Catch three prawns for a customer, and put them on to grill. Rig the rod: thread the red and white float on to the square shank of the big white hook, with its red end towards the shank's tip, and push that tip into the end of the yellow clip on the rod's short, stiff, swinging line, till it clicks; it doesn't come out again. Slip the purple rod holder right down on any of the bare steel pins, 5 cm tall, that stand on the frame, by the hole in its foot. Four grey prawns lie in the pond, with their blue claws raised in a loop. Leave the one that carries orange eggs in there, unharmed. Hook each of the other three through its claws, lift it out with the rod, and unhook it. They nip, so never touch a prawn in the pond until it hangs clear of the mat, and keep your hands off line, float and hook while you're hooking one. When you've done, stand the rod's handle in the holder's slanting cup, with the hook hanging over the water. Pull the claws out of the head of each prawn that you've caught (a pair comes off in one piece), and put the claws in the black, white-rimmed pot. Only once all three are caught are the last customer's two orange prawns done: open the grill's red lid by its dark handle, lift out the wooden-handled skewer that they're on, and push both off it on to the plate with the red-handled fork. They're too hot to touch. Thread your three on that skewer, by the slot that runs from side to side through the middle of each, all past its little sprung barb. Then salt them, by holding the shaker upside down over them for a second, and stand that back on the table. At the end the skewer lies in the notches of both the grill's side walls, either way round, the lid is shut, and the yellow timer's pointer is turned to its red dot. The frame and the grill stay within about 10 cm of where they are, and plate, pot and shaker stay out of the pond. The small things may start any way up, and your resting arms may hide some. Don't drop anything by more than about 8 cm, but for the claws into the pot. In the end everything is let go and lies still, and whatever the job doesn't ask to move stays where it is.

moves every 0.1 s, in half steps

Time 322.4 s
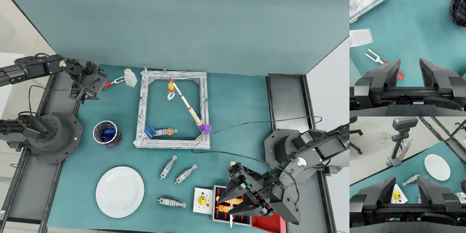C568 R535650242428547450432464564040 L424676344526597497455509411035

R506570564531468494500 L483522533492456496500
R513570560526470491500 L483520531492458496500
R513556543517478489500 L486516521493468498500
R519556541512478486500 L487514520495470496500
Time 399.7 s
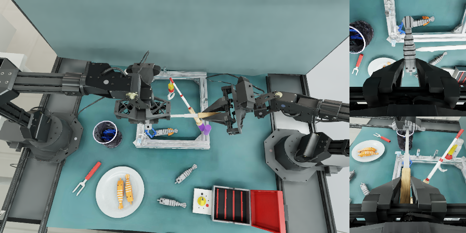C568 R524650308408539496496500600015 L482645300507600501600493494020

R498496501 L489504499
R497496500 L484506499
L479508499
R498496501 L480508500
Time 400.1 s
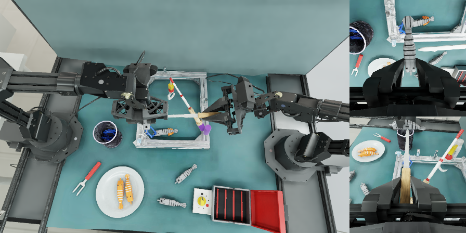C568 R524650308408539496496501600015 L480645300509600501599491494020

R498496501 L484508499
L490506500
L493506500
L494506499
R498496501 L493506500
L493506500
L493506500
L493506500
L494508499
L494508499
L493506500
L494506499
L493508500
L496508501
L500506500
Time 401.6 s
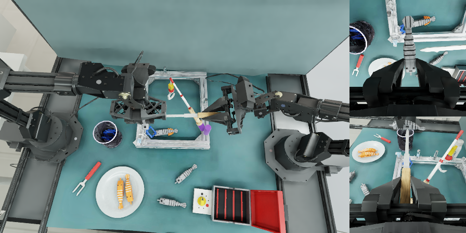C568 R524649308408539496496501600015 L479645300509600501599491494020

L497508500
L499506498
L499506498
L499506498
L498508501
L500508500
L497508500
L498506501
L497506500
L498506501
L498506501
L499506498
L498506501
L498506501
L498506501
L498508501
L498506501
L498506501
L502508499
L506510501500500500490
L509512498
L512512499499500498490
L507512500
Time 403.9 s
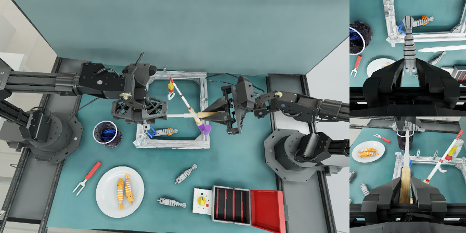C568 R524649308408539496496501600015 L481646300511599501599489494020

L504510499
L502510499
L502508499
L500510500
L501510502
L501508502
L502508499
L502508499
L502508499
L501508502
L500510500
